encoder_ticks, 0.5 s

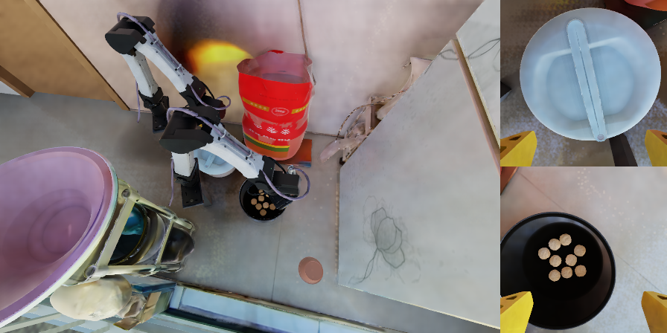R joints -26 107 57 -26 -11 -41, 292 -405 293, 31 -1 -95, 2 -100 1, 81. L joints -33 100 42 -30 -4 -76, 183 13 283, 8 2 -100, 48 -88 2, 78. Camera 103 -595 1050, 17 41 -90, 88 -47 -5
1747,3266,2695,1751,1921,1584,81,1669,3191,2531,1709,2004,1180,78

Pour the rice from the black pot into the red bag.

1684,3406,2703,1862,1882,1469,76,1649,3342,2512,1844,2054,1054,73
